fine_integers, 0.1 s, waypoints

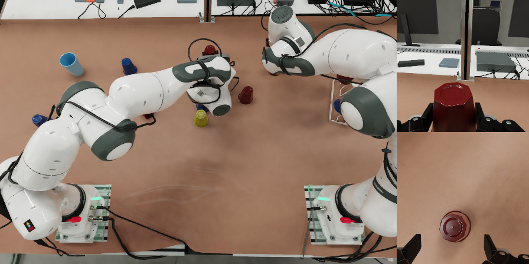R 637 -333 107, 20 -28 -94, -81 -58 0, 87. L 639 -12 148, 95 10 -29, 10 -99 0, 61. Camera -52 24 1048, 33 2 -94, 0 -100 -2
63693,-33302,10739,26159,-13455,4644,8729,63867,-1181,14798,-24770,-1275,-18291,6098

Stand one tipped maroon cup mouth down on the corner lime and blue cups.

64213,-33927,7424,26162,-13488,4580,8785,63836,-1385,12359,-24743,-1298,-18254,2072
